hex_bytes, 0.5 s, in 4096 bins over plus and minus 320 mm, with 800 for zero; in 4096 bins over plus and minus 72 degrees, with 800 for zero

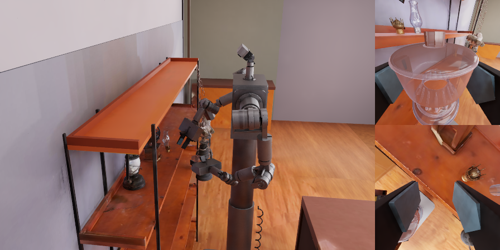R -34 794 1828, -50 85 -18, -54 -14 83, 44. L 57 894 1806, -50 10 86, 86 0 51, 66. Camera 860, 0 34 94, 100 0 0

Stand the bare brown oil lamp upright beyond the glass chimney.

6A266A77490784C7F37698008008008008008005D9
